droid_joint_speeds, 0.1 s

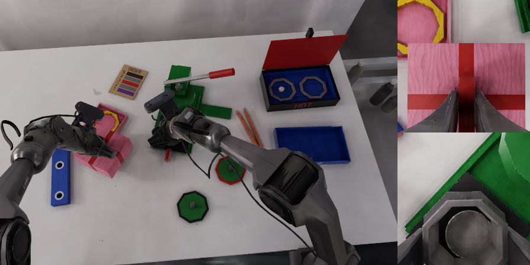R joints 49 123 -90 -8 36 19, 386 53 61, 39 24 -89, 49 -87 -2, 64. L joints -5 92 -55 -17 42 37, 336 240 96, 26 -18 -95, -50 -87 3, 12. Camera -3 0 860, 42 -3 -91, -7 -100 0

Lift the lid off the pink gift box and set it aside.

[0.01, 0.02, -0.03, -0.04, 0.04, 0.04, 0.50, -0.07, -0.21, 0.32, -0.02, -0.15, 0.00, 1.00]
